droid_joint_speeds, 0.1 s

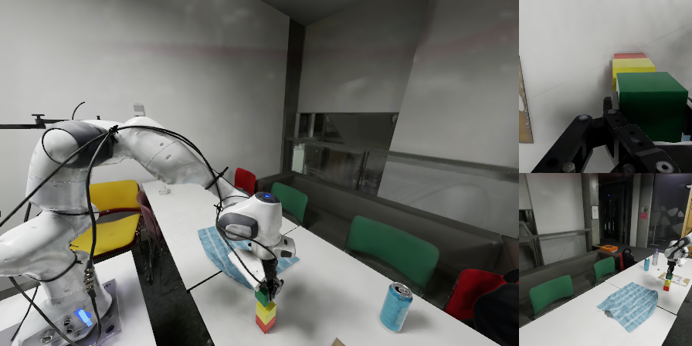R joints -34 23 -8 -112 2 136 -41, 461 -416 159, -2 -3 -100, 3 100 -3, 50. Camera 158 -706 708, 64 70 -31, 74 -67 3

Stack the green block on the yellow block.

[-0.01, 0.01, 0.01, 0.01, 0.02, 0.00, -0.02, 0.89]
